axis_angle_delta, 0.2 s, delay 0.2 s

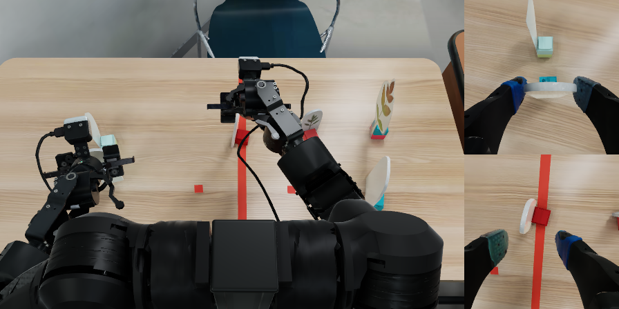R 413 -20 143, 42 9 -90, 5 -100 -8, 45. L 308 287 153, 70 14 -70, 20 -98 0, 47. Camera -105 11 940, 46 0 -89, -1 -100 0

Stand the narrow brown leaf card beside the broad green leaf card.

right position: 0.0 0.3 0.1; rotation: 0.00 -0.25 0.97 0.3; gripper: 4.6
left position: 0.8 4.9 -2.6; rotation: 0.04 0.05 1.00 6.6; gripper: 0.2
